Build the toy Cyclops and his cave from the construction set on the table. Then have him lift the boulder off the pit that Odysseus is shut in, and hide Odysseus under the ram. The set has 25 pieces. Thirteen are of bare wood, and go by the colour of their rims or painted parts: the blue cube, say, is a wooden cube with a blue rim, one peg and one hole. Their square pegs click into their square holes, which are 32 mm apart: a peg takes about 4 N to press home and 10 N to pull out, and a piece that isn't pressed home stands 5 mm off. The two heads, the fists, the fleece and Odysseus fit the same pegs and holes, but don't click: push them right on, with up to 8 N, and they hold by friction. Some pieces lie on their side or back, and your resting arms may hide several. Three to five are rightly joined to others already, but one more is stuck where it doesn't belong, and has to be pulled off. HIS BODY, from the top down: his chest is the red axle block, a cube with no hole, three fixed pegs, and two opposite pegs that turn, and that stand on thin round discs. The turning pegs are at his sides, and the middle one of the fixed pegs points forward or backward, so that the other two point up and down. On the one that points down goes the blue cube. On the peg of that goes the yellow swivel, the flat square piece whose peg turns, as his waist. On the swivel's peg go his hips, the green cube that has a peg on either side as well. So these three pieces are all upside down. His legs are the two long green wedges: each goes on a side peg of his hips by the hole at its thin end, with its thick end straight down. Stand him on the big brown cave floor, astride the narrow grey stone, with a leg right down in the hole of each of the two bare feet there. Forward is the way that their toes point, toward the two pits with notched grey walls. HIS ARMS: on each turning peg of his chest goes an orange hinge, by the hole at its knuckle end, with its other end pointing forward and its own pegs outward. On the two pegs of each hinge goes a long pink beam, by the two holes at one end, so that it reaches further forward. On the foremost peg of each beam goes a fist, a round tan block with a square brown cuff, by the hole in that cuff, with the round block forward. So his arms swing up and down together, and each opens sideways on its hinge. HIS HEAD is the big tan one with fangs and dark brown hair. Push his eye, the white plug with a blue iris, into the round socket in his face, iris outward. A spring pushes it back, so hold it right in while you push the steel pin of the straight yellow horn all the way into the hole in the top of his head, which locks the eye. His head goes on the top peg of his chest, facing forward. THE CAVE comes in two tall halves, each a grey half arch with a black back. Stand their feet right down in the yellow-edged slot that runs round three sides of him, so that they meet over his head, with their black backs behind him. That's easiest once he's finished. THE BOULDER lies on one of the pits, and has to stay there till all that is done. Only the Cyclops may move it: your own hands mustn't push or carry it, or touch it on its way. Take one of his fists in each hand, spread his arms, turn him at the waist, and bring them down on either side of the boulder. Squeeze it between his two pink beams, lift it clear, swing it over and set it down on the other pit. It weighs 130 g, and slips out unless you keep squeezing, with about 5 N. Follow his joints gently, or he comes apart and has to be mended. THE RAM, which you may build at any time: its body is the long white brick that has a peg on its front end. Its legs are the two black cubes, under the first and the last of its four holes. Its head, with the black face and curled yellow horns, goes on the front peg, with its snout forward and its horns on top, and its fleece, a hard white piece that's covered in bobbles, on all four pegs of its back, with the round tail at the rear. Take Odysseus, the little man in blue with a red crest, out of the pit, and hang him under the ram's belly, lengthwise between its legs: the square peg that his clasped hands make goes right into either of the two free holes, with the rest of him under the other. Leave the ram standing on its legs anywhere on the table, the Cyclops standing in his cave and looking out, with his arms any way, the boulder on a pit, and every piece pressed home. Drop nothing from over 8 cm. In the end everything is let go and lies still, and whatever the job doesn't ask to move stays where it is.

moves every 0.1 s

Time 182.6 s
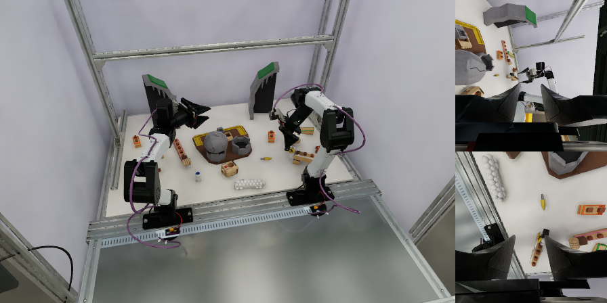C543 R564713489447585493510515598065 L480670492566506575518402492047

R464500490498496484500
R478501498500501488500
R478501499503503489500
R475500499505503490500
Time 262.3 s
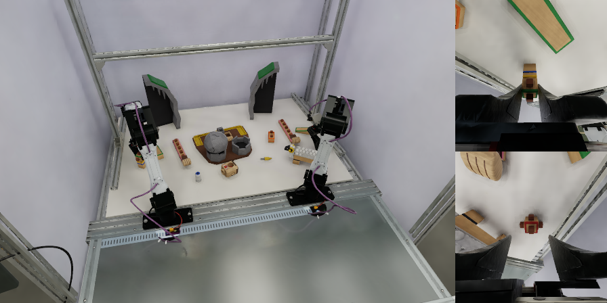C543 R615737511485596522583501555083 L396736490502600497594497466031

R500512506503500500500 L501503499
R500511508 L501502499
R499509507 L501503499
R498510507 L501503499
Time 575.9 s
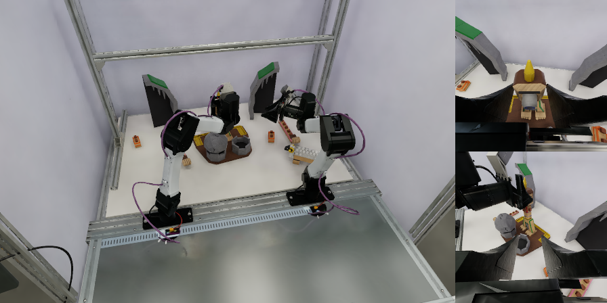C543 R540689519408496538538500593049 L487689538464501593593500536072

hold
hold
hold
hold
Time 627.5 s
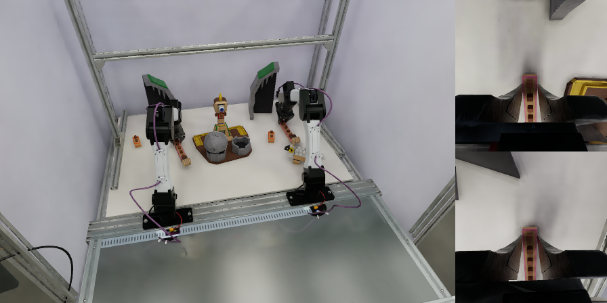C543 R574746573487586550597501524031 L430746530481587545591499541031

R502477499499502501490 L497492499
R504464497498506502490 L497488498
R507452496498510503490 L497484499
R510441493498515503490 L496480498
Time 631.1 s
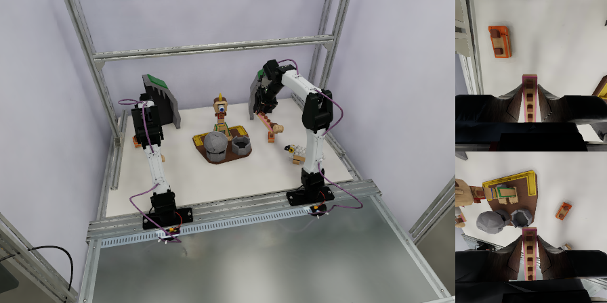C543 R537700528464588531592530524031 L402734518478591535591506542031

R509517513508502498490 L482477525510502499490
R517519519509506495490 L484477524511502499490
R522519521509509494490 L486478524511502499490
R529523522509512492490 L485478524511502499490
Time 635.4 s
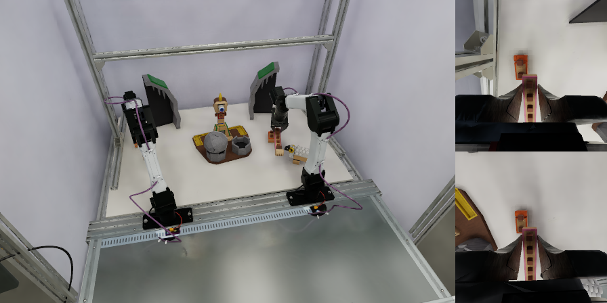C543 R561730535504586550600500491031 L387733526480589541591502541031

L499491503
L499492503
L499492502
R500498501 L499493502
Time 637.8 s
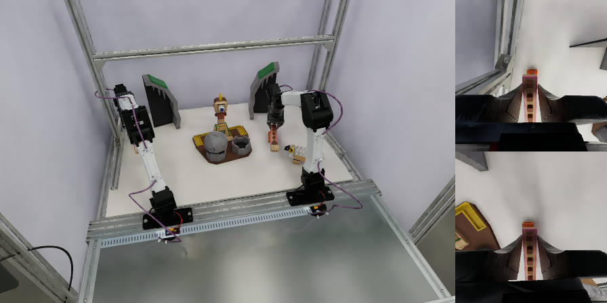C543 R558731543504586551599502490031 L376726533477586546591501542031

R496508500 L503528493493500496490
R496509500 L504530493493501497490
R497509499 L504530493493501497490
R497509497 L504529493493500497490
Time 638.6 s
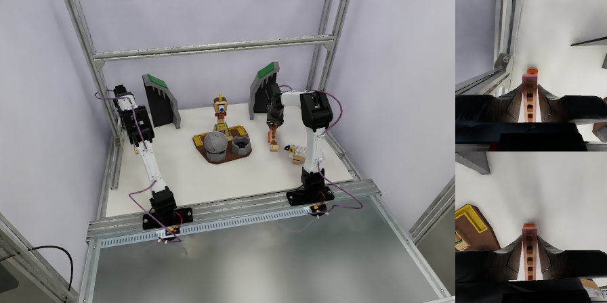C543 R557731545503585553599503490031 L376728532478587545591501542031

R498509495 L503525495494500497490
R498509495 L503525495494500497490
R498509495 L503525496494500497490
R498509495 L503525496494500497490
R498509495 L503523496495500497490
R500508495 L503517496496500498490
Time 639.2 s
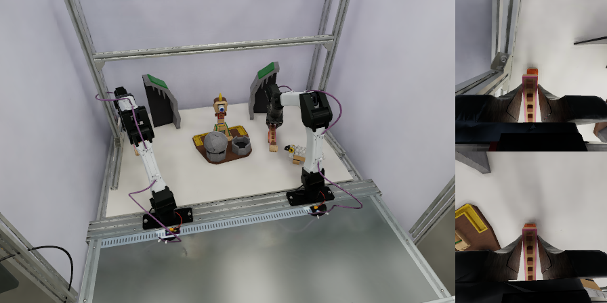C543 R556732545503585553599503490031 L376731532479588543591501542031

R501506495 L503514496497500498490
R501504496 L503514496497500498490
R501504496 L503514496497500498490
R501504496 L503513497497500498490
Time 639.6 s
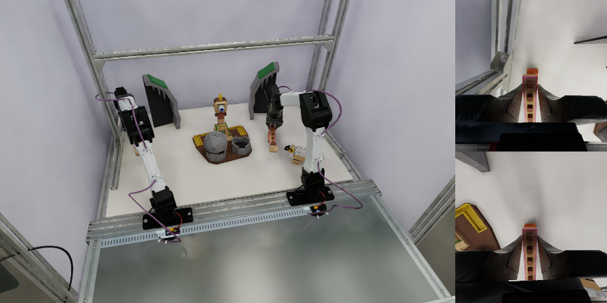C543 R556733544503585552599502490031 L376731532479588543591501542031

R501504496 L502513497497500498490
R501504496 L502512497497500499490
R501504496 L502512497497500499490
R501503497 L502512497497500499490
R500501498 L502511497497500499490
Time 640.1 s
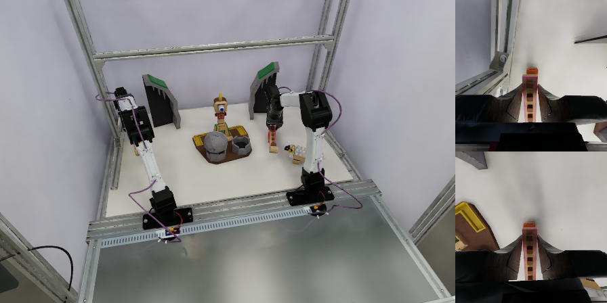C543 R557734544503586552600502490031 L376731532479588543591501542031

L502512497497500499490
L502511498
L502510498
L501509498
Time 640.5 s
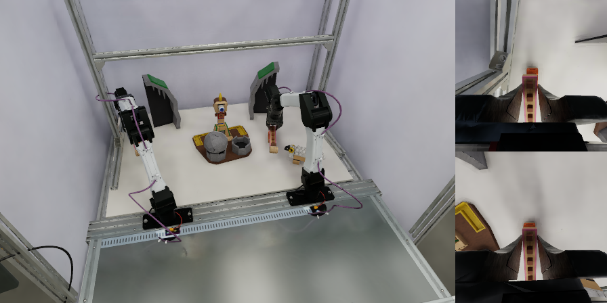C543 R557734544503586552599502490031 L376732532479588542591501542031

L501509498
L501509498
L501509498
L502509498
L502509498
L501508498
L501507499
L501506499
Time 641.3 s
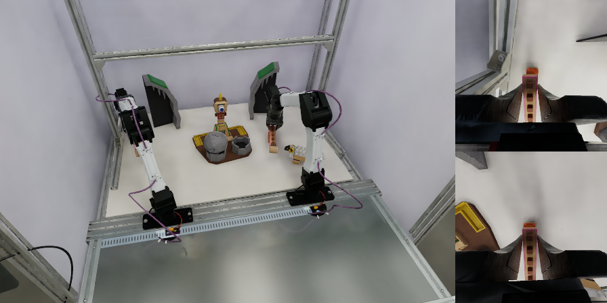C543 R557734544503586552599502490031 L377733531480589542591501542031

L501505499
L501505499
L501505499
L501505499
L501505499
L501505499
L501504499
L501504499
L501502500
hold
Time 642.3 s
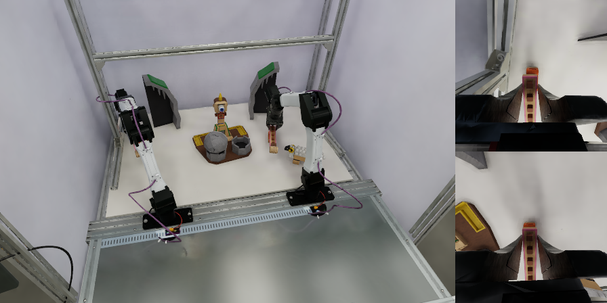C543 R557734543503586551600502490031 L377734531480589541591501542031

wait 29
L501501501
L503502504501501499490
L504503505501502499490
L504503505
L504502505
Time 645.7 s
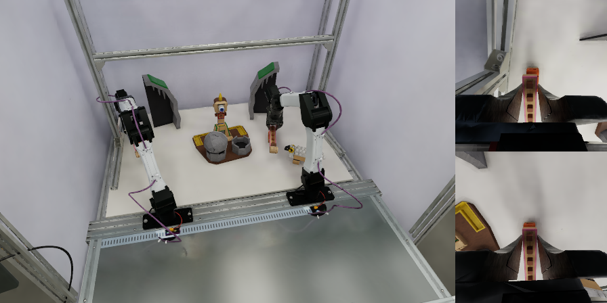C543 R557734543503586551600502490031 L376735531480589540591501542031

L503500505
L503500505
L504500504
L504500504
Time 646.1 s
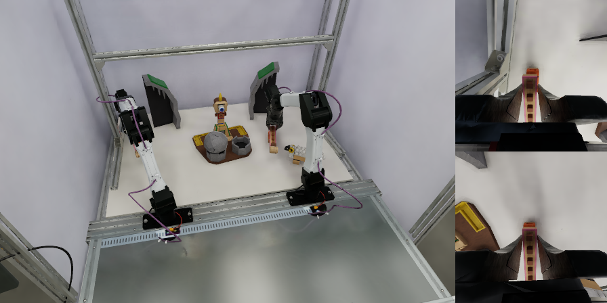C543 R557734543503586551600502490031 L376735531480589540591501542031

L504500504
L504500504
L504500504
L504501503
L504501503
L504501503
L503501503
L502501502
L502501502
L502501502
L502501502
L502501502
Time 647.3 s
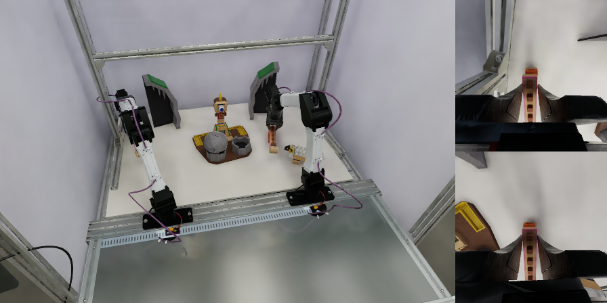C543 R557734543503586551600502490031 L377735532481589541591501542031

L502501502
hold
hold
hold
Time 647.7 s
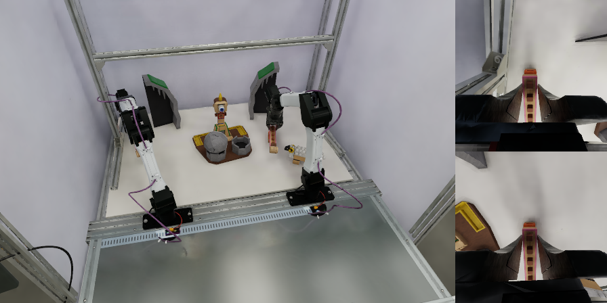C543 R557734543503586551600502490031 L377734532481589542591500541031

hold
L500501498
L500501498
L500502498
L500502498
L500502498
L500502498
L500502498
L500502498
L500502498
L500501498
hold
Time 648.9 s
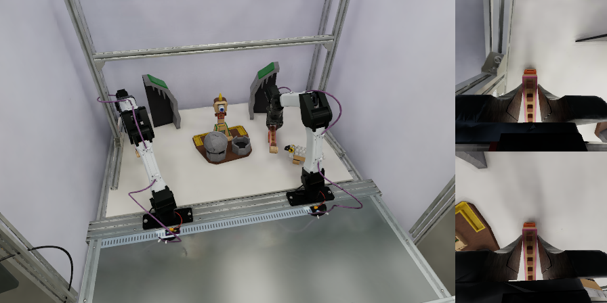C543 R556734543503586551600502490031 L377735533481589542591500541031

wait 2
R499502500
R498503500499499500490
R498503500
R498503500
R498503501
R499503501
R499503501
R499503501
R499503501
R499503501
R500503501
R500503501
R500502501
hold
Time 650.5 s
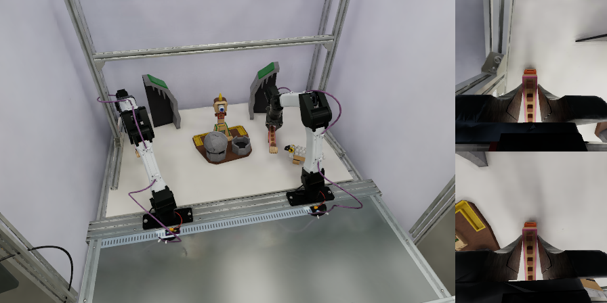C543 R556734543503586551600502491031 L377735533481589542591500541031

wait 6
R500498501
R500498502
R500498501
hold
hold
hold
hold
R501499502
R502499502
R502499502
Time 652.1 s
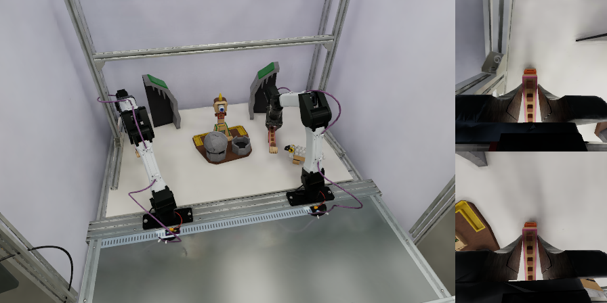C543 R556734543503586550600502491031 L377735532481589542591500541031

R502500502
R502500501
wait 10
R500500501500501499490
hold
hold
hold
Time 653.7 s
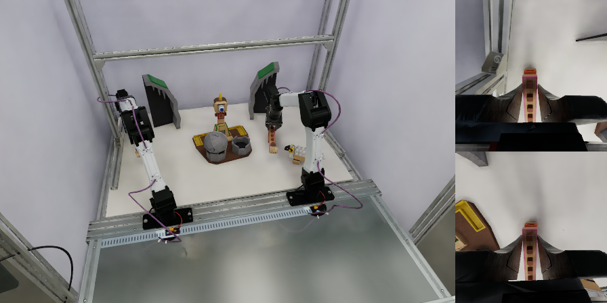C543 R556734544502586550600502492031 L377735532481589542591500541031

hold
hold
R502500500
R502501499
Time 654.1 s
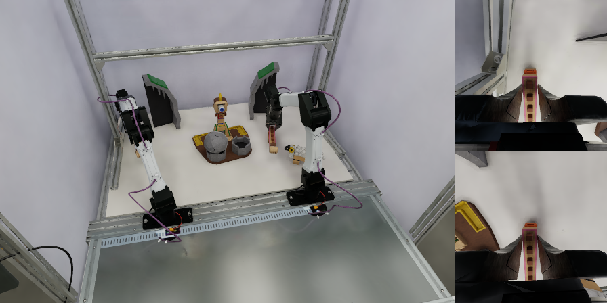C543 R556734544503586550600502491031 L377735532481589542591500541031

hold
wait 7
R500500499
R499500498
R499500498
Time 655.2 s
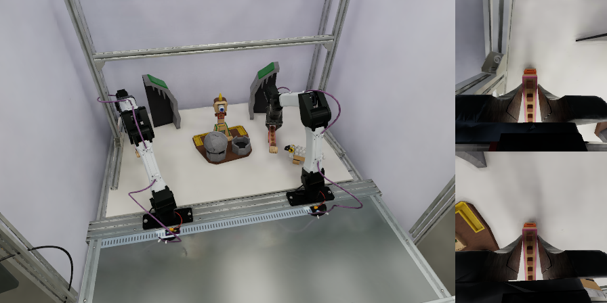C543 R556734544504586551600501491031 L377735532481589542591500541031

hold
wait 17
R500503500500499500490 L500504500499500499490
R500505499499499499490 L500507499
R500508499 L500510499
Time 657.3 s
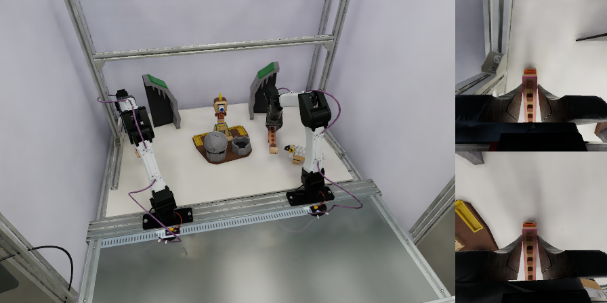C543 R556735543504587550600501490031 L377735532481589542591500541031

R500509500498499499490 L501513499498500498490
R500512500497499499490 L501516499497500498490
R500514499496500499490 L501518499497500498490
R501514499496500499490 L502517499497500498490
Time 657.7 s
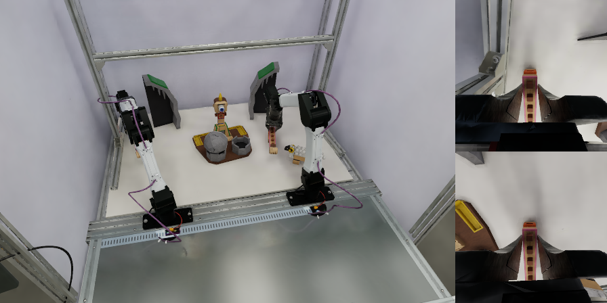C543 R556735543504587550600501490031 L378736532482589541591500541031

R501514499496500499490 L501514499497500498490
R501513499496499499490 L501511499
R500511499497499499490 L501509499
R500510500 L501509499
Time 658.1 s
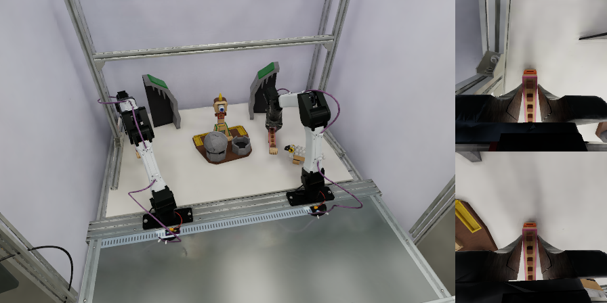C543 R556736543505587549600500490031 L378737532482590540591500541031

R500510500 L501509499
R500510500 L501509499
R500510500 L501509499
R500510500 L501509499
R500508500 L501508499
R500508500 L501508499
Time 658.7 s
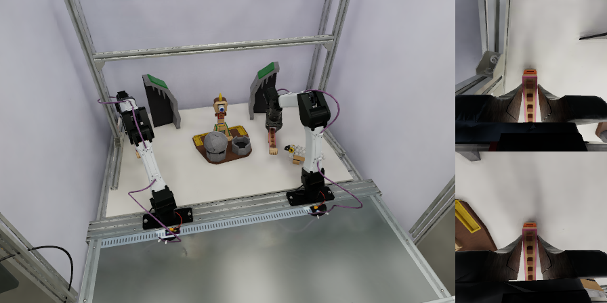C543 R556737543505587549600500490031 L378737532482590540591500541031

R500507500 L501508499
R500507500 L501508499
R500507500 L501508499
R500507500 L501508499
R500507500 L501508499
R500507500 L501508499
R500506500 L501508500
R500505500 L501507499
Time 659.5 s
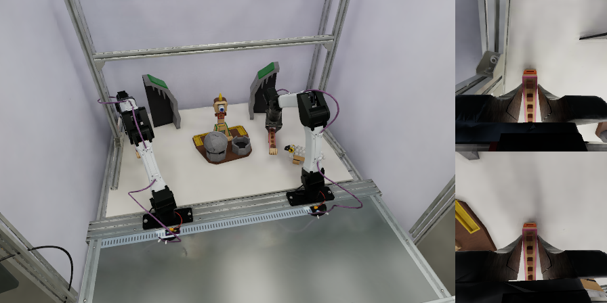C543 R556738543505588548600500490031 L378737532482590540591500541031

R500505500 L501508499
R500504500 L501508499
R500504500 L502508500
R500504500 L501508500
R500504500 L501507499
R500504500 L501508499
R500504500 L501508499
R500504500 L501507500
R500504500 L501508499
R503514491495500499490 L505520491495500497490
R506524481491500498490 L509532482491500495490
R507527479490500497490 L510535480490500495490
R509537470486500496490 L515546472486500493490
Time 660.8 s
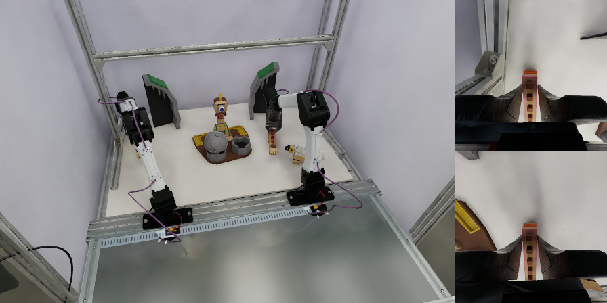C543 R556738543505588548600500490031 L378738532482590540591500541031

R512546461483500495490 L519556464482500491490
R513549458482500495490 L519558461481500490490
R513547458481500495490 L517556462481499491490
R512546460481500495490 L517555463481499491490
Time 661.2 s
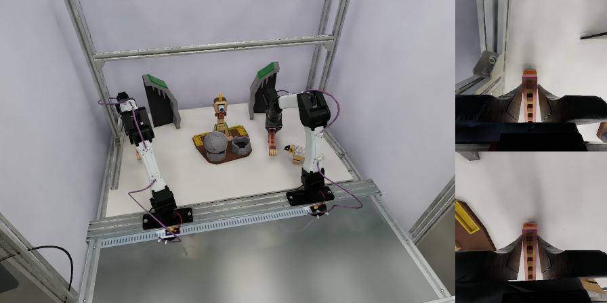C543 R556738543505587550600500490031 L378739532482590540591500541031

R512545461481500495490 L518553464482500491490
R512545460481500495490 L517553464482500491490
R509534471486500496490 L512539474487500493490
R506522481492500498490 L507524484492500496490
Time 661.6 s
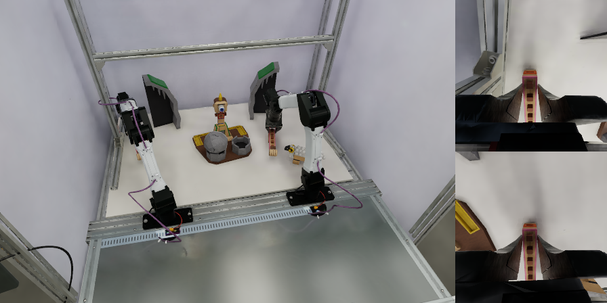C543 R556738543505587550600500490031 L378739532482590541591500541031

R503511491497501499490 L503510493497500499490
R500500501502501501490 L499497502502500501490
hold
hold
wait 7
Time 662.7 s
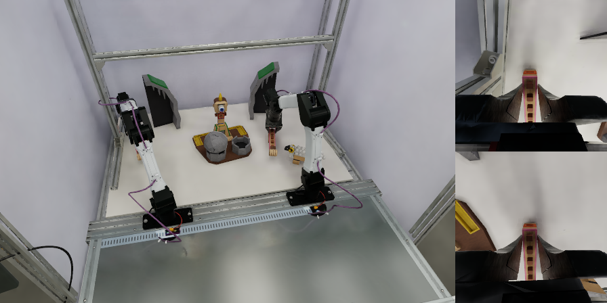C543 R556738543505587550600500490031 L378739532482589541591500541031

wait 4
R500492500 L501490501
R500482500501501502490 L502480502501500499490
R497475500501500505490 L508473505504499497490
R495468501501500508490 L513467509507499494490
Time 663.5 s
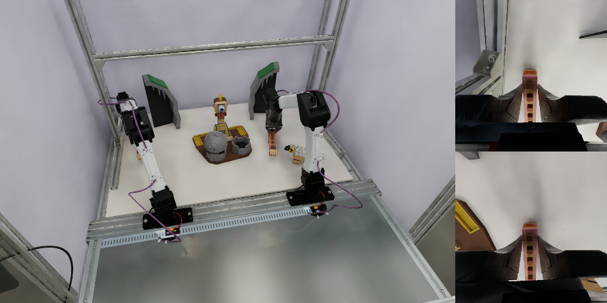C543 R556738542504587548600500491031 L378738532483590541591499540031

R488463501501500514490 L522465516512498490490
R481458504502499519490 L529462521516496486490
R478455507503499524490 L537459525520496483490
R475452508504499527490 L543457528523496481490
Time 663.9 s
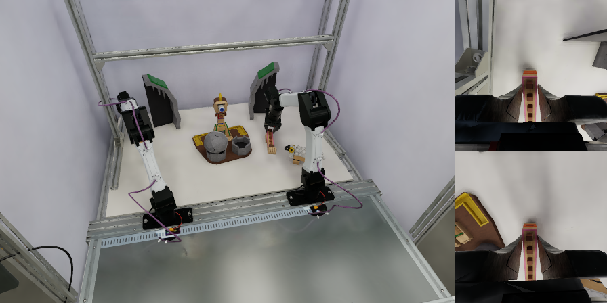C543 R552736541493590543599512492031 L385737535493588548589484543031

R473450508505499530490 L547455528524497479490
R470449508505499531490 L547453529524497478490
R468447509506499532490 L547451527524498476490
R467446510507499533490 L548449525523499475490
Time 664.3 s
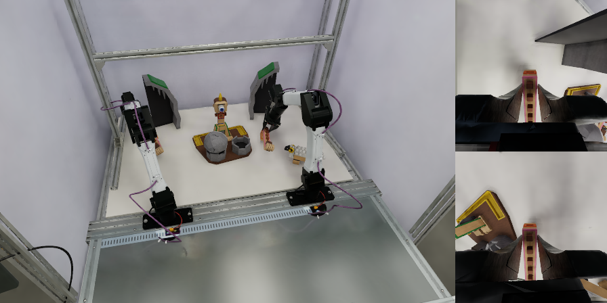C543 R547732540473588539594533490031 L398733539508579560581460542031

R466445511507498533490 L550447520522501474490
R466444511508498534490 L551445518522502474490
R467445509507498534490 L552443512521504473490
R468446507507498534490 L552441509520505473490
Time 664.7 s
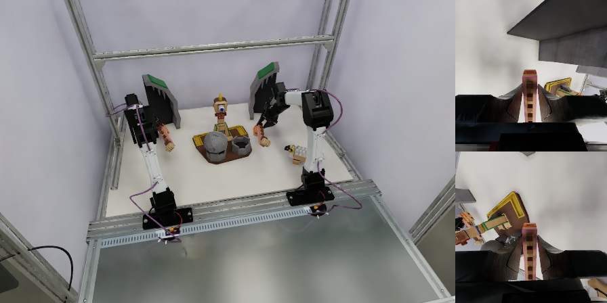C543 R540727542455580539584553490031 L410729541523569569570439537031

R476452504506498527490 L539446508517505480490
R477452503506497526490 L538446504515506480490
R476450504506497527490 L540446500514507479490
R480454504506498524490 L534452498512507482490
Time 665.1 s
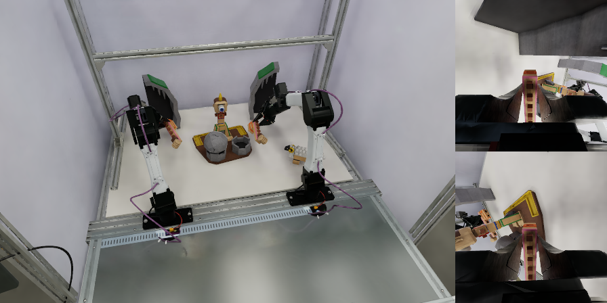C543 R534723543439570538572568489031 L420722541536556574558424529031

R480455503506498525490 L538451493512509480490
R479455502505497526490 L539449490512510479490
R482456502506497523490 L535453490510509482490
R481455502506497524490 L537451486510511481490
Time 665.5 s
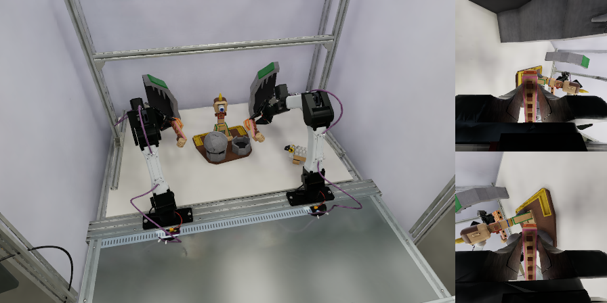C543 R528719543427557538558581489031 L431717537550544574543413523031

R480456502505496524490 L538449483510512481490
R482459500505496522490 L534454482509512483490
R482460500505496522490 L535454477507514482490
R482462499504495522490 L535454475507515482490
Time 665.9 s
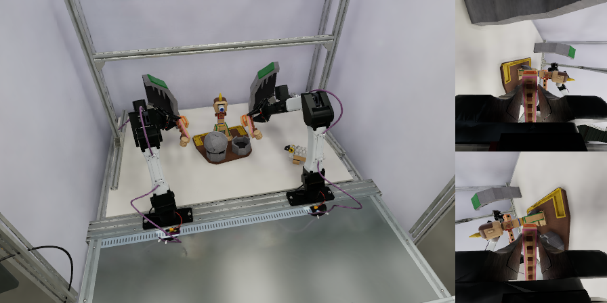C543 R525714544419545539544589489031 L440711532562533571530406517031

R484466499503495520490 L531458475506514484490
R483466499503495521490 L534459471505515483490
R483467498503495522490 L535459470504517483490
R482467497503495522490 L538465479503516483490
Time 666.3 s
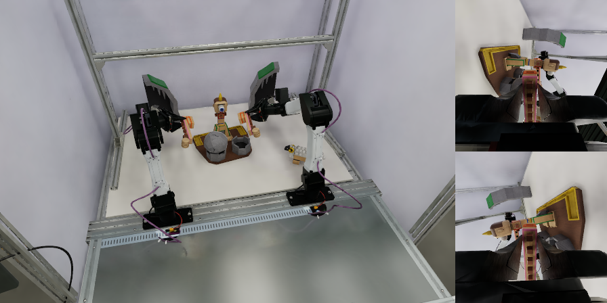C543 R522711545414533538530594487031 L449707524573522564517402514031

R481465496504494522490 L538470490502514485490
R481464495505494521490 L537476509502509488490
R483464494505494520490 L533484521502505489490
R487467494505494517490 L524491524500502491490
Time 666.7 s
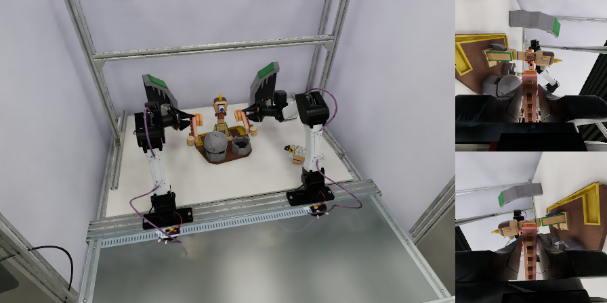C543 R517709545409520537515598486031 L461704524581513557507401512031

R488471494505495514490 L519495527500498493490
R490475494506495512490 L515491527502496494490
R490478493505496510490 L514487527504496496490
R492481493505496508490 L512487525504496496490
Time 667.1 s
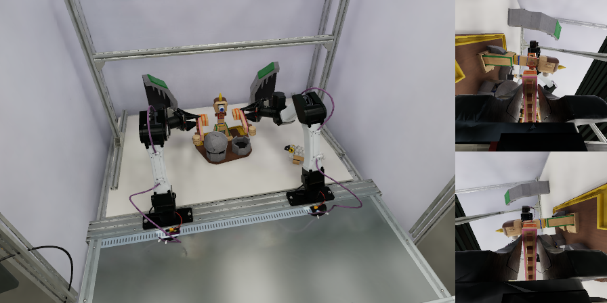C543 R515707545408512536508599487031 L466707528582510557502401515031

R493483493505496507490 L509488522504497497490
R494484494505496506490 L506489518505497497490
R494487494505497505490 L506490516505497498490
R494488493504497505490 L506491515504498498490
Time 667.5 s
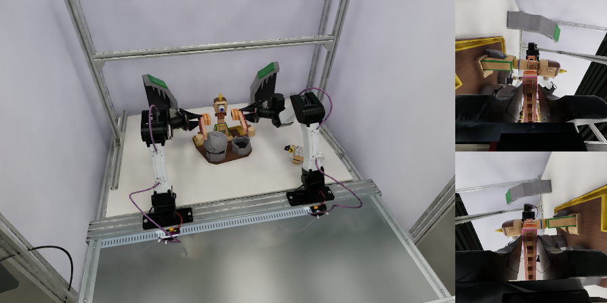C543 R513708544407509535505599487031 L468709532581508558500401514031

R494488493504497504490 L506492514504498498490
R494488495505497504490 L506493513503498498490
R495487496505497504490 L505493513503498499490
R496486496505498504490 L503490511503498499490
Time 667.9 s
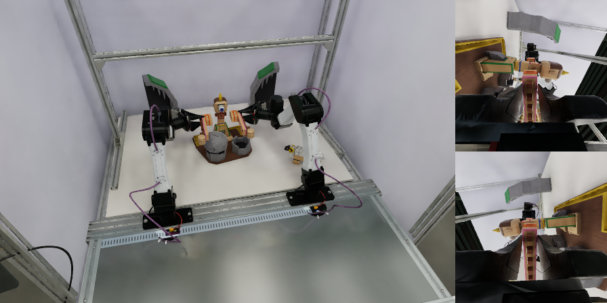C543 R512710544407509534504599487031 L470710533581508559499401514031

R497484496505498504490 L502488510503498499490
R498482496505498503490 L501488510503499499490
R498482497505498503490 L501489510503499499490
R499483497504498503490 L501489510
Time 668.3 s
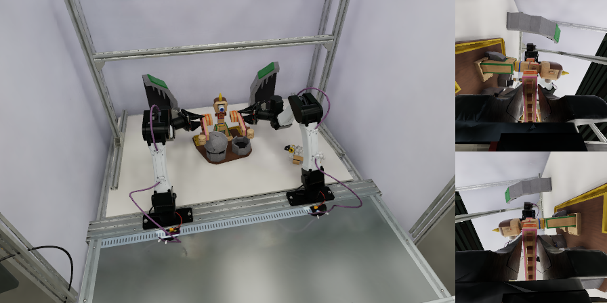C543 R512710543406508534504599487031 L470710533580507559499401513031

R499483497504498503490 L501489510
R499483497504498503490 L501488509
R499483497504498503490 L501488509
R499483497504498503490 L501488509
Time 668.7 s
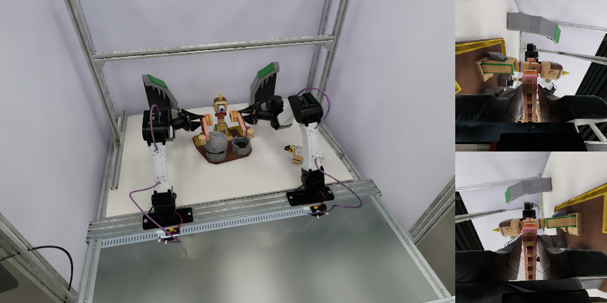C543 R512710543406508534503599487031 L470710533580507559499401513031

R499484497504498503490 L501488509
R499485497504498502490 L501488509
R499487498504499502490 L501488509
R499488498503499501490 L501489509
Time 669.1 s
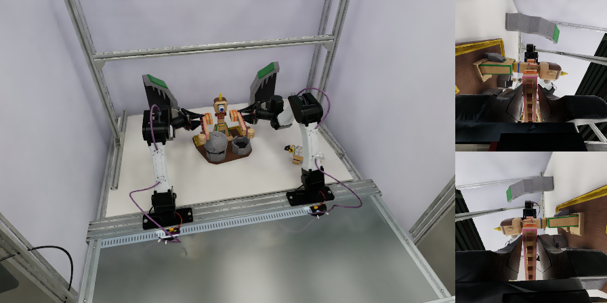C543 R512708543406506533502599488031 L470709533580507559499401513031

R499488498503499501490 L500492507
R499489498 L500497503
R499489498
R499489499
R499489499
R499489499
R499490499
R499490499
R499490499
R500490500
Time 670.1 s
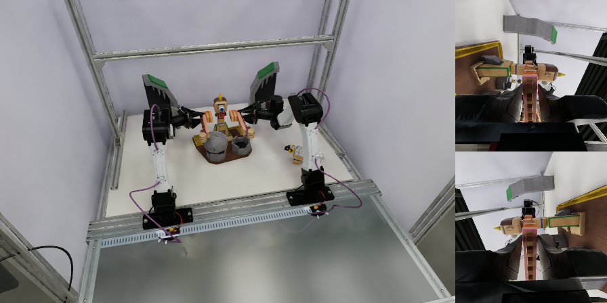C543 R511708543406506533502599489031 L470707535580505560498401511031

R500490500
R500490500
R500490500
R500490500
R500491500
R500492500
R500496501
